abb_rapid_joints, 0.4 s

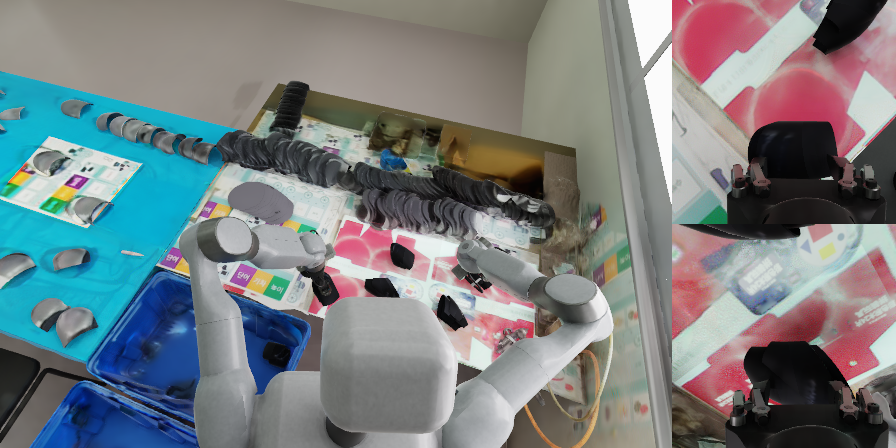R joints 48 38 -118 85 -12 -9 -50, 562 -497 99, 29 -40 -87, 81 59 0, 60. L joints -52 -79 120 -91 -109 31 8, 480 66 102, 8 -15 -98, -88 -48 0, 66. Camera -88 24 1332, 56 0 -83, 2 -100 1
T_ROB_R: MoveAbsJ [48.2,37.7,-118.4,85.0,-12.1,-9.1,-49.8], vmax, fine, tool0;
T_ROB_R: g_MoveTo 60.4;
T_ROB_L: MoveAbsJ [-52.3,-78.5,120.1,-90.8,-109.2,31.1,8.1], vmax, fine, tool0;
T_ROB_L: g_MoveTo 66.3;

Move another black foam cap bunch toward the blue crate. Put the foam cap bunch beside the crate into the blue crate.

T_ROB_R: MoveAbsJ [56.6,36.6,-117.9,90.9,-11.6,-5.5,-55.9], vmax, fine, tool0;
T_ROB_R: g_MoveTo 19.6;
T_ROB_L: MoveAbsJ [-61.2,-76.0,123.4,-95.5,-91.4,25.8,23.7], vmax, fine, tool0;
T_ROB_L: g_MoveTo 26.6;
